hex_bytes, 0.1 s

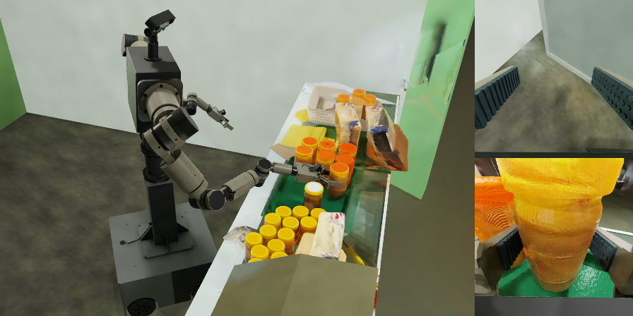R 408 1161 1542, 97 24 2, 2 -1 -100, 60. L -42 1416 2406, 66 72 24, 32 2 -95, 76. Base. Head -41 43. Camera 1256, 0 56 83, 100 0 0

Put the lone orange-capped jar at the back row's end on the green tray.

801806803800800800C03800800800800800800000800800800800800
